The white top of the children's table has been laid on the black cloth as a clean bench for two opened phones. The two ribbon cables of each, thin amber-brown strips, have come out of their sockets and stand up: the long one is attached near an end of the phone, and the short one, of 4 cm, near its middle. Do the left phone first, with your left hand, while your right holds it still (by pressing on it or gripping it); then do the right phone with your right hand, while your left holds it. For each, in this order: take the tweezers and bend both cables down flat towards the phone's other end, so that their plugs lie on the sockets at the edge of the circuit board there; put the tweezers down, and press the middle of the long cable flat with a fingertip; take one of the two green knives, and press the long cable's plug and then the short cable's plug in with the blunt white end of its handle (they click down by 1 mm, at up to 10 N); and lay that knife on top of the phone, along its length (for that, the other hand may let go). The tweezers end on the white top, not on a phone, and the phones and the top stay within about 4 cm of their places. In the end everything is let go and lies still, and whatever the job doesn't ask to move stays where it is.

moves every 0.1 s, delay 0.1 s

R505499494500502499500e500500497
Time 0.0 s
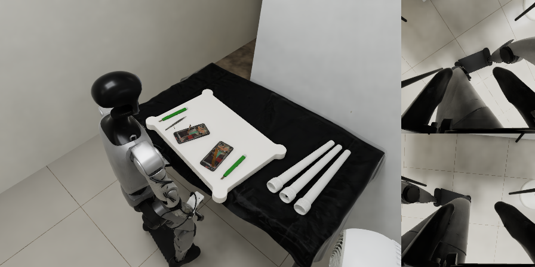C547 R493808406528589536579500439070e470724385 L455810459539592503524493403070e427722450

R519496476499508497500e501500488
R538490450499516492500e501499475
R559478425499523486500e501496462
R573461407500526480500e501491454
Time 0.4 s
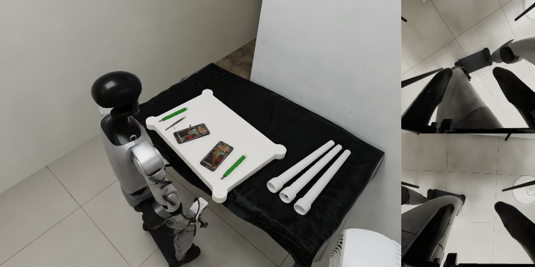C547 R500806394535589530573494432070e470723379 L455810459539592503524493403070e427722450

R584438396501525474500e501484448
R586415397501520469500e500478447
R558437439502512478500e499484468
R555424448502507476500e500481470
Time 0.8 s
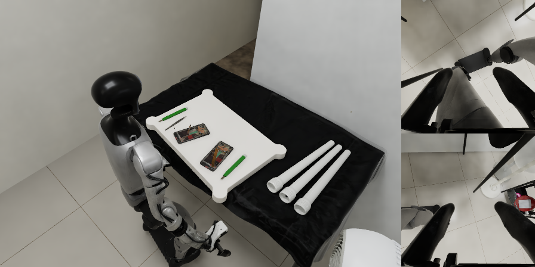C547 R525787359564575515549474417070e470717362 L455810459539592503524493403070e427722450

R555407450501503474500e500474467
R561382448499499469500e501465461
R552387473501494471500e502468470
R538405490502493476500e502473479
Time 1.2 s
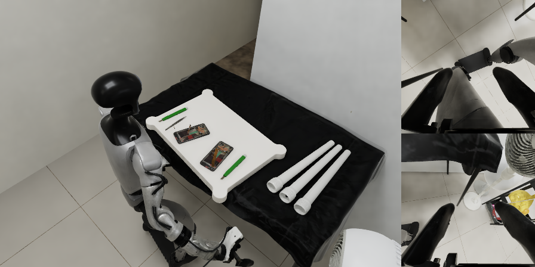C547 R542758342582556514540461417070e470709351 L455810459539592503524493403070e427722450

R525433498502495483500e502482487
R514461500502498490500e501490494
R509479499502500494500
R506486496501501496500
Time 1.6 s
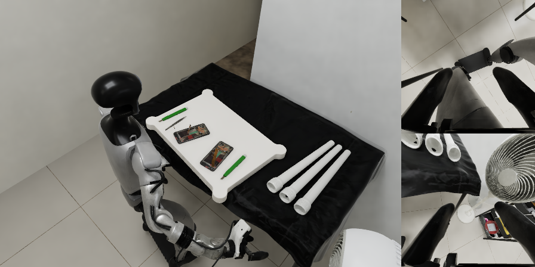C547 R549740342588543520540456420070e470703346 L455810459539592503524493403070e427722450

R505488495501501497500
R504488494501501497500
R504487495501501497500
R503490496500501497500
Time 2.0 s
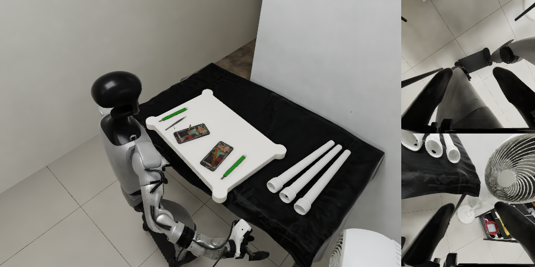C547 R549739342589542520539456419070e470703346 L455810459539592503524493403070e427722450

R502494498
R502497499
hold
hold
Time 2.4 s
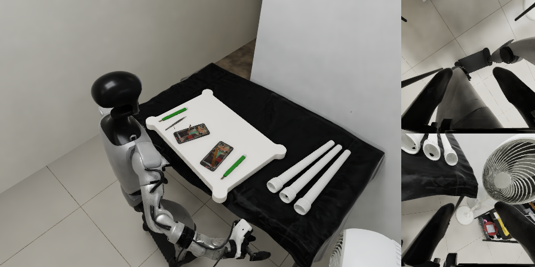C547 R550737341589540520538455419070e471703346 L455810459539592503524493403070e427722450

hold
R502500505501500500500e501501501
R508500519505498500500e504503503
R515500542511495501500e510505507
R520501566516491503500e515507512
R520498589519487505500e519508515
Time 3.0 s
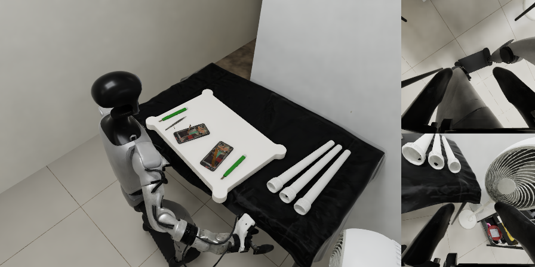C547 R554736349589537526540461417070e473704348 L455810459539592503524493403070e427722450

R515493609522482507500e523508519
R505488627523477509500e525507523
R489481640521472512500e528505526
R469474646517467514500e529501528
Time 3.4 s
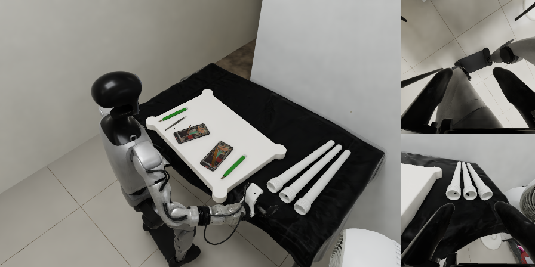C547 R560729393576530557563489423070e482706355 L455810459539592503524493403070e427722450

R470484597509476510500e518500519
R455482593506473510500e519498520
R437476599503467509500e522494525
R411466612500457509500e528489531
